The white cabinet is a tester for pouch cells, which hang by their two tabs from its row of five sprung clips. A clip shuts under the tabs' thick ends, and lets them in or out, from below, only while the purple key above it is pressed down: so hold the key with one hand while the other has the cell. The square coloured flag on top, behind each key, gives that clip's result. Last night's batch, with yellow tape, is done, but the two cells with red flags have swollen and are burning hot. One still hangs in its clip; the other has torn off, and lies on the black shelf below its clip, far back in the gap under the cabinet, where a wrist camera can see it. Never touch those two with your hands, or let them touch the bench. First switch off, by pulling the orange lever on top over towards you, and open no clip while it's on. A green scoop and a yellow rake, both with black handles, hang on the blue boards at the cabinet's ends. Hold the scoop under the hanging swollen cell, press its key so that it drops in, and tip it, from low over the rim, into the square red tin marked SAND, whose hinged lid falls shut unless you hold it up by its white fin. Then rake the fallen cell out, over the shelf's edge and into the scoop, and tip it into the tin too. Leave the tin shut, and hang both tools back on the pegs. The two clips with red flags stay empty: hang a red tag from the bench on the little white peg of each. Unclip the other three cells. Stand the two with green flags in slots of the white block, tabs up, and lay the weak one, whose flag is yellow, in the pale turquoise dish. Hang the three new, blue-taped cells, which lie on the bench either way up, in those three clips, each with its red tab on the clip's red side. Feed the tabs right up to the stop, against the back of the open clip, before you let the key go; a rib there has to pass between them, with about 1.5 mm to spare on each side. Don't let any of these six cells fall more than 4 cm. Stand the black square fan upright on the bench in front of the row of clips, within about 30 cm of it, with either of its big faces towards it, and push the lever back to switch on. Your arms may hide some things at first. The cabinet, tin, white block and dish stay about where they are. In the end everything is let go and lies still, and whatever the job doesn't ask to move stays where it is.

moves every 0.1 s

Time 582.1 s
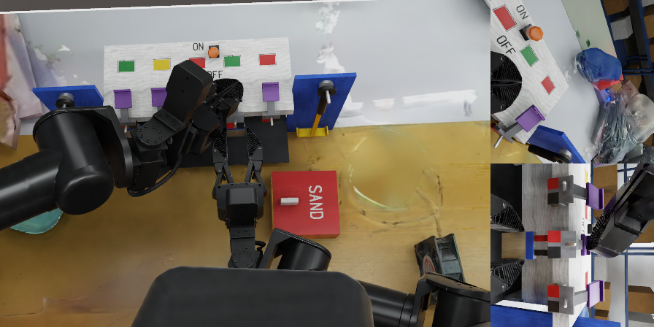C574 R496739329493521598600501507033e572692240 L497716341549556567581500441000e395659257

R500495501 L498507497
R499496501 L498507497
R499497501 L499506497
R499496501 L499505497
R500495501 L499504497
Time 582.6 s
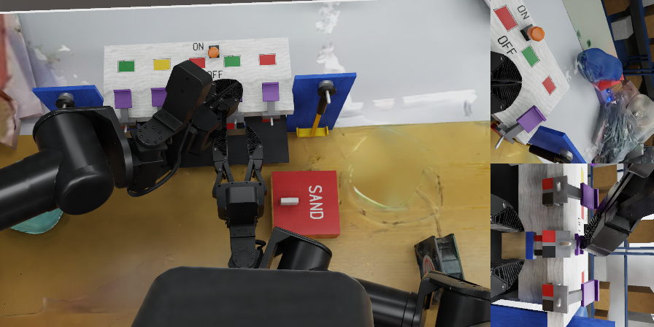C574 R496737329493521598600501507033e574691240 L496716341549556567581500441000e395659257

R499496501 L499504497
R499496501 L499504497
R499496502 L499504497
R499496502e502498507 L499504497
R499497503e501498508 L499504497
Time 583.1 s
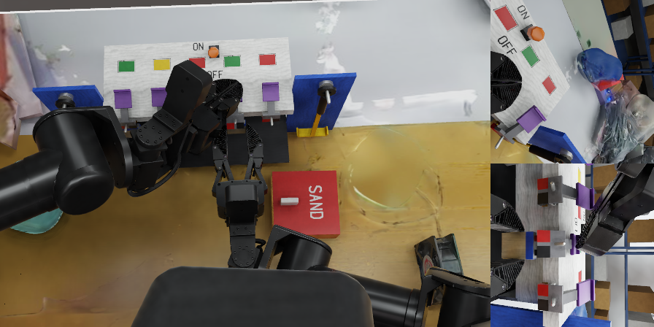C574 R496736329493521597600501507033e574691241 L496716341549556567581500441000e395659257

R498497504 L499504497
R499498504 L499504497
R499499502 L499504497
R499499502 L499504497
R499499502 L499504497
R499499502 L499504497
R499499501 L499504497
R500499501 L499504497
R500499502 L499504497
R500499502 L499504497
R500499501 L499504497
R500499501 L499504497
R500499501 L499504497
R500499501 L499504497
R500499501 L499504497
R500499501 L500501496
L500497494
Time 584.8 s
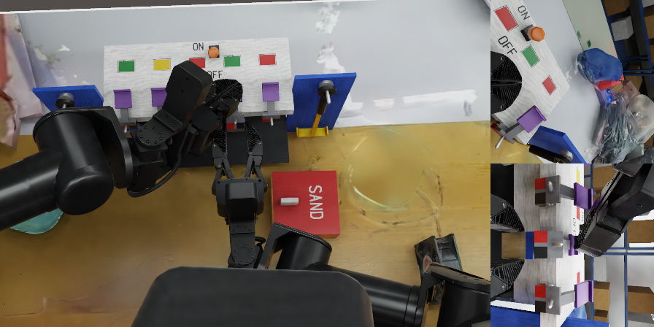C574 R496736330493521597600501507033e574691243 L496716340548556567581501441000e395659257

L500494493
L501493494
L501491495
L501488496
R500500501 L501484498
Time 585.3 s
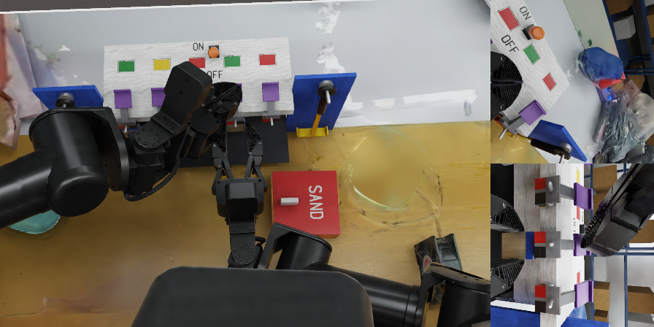C574 R496736330493521597600501507033e574691243 L496713338548558566581500441000e393658257

R500501501 L501482500
R500502501 L501479503
L502481505
L502488504
L502492503
